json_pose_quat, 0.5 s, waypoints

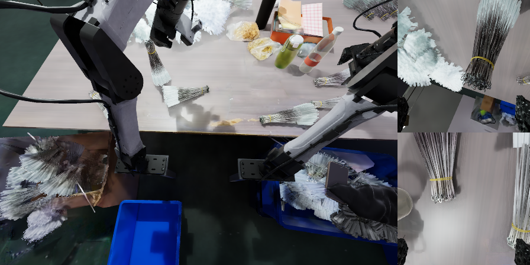R 380 -556 135, 25 -15 -96, -97 -6 -24, 89. L 413 158 270, 44 51 -74, -90 20 -39, 90. Camera -73 -1 560, 37 4 -93, 5 -100 -2
{"right": {"position": [0.380, -0.556, 0.135], "rotation": [0.033, -0.715, 0.684, -0.143], "gripper": 0.089}, "left": {"position": [0.413, 0.158, 0.270], "rotation": [0.359, -0.629, 0.688, 0.042], "gripper": 0.090}}

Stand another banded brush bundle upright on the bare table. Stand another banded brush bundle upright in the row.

{"right": {"position": [0.406, -0.580, 0.136], "rotation": [0.024, -0.733, 0.651, -0.196], "gripper": 0.090}, "left": {"position": [0.395, 0.117, 0.228], "rotation": [0.277, -0.727, 0.628, -0.009], "gripper": 0.089}}
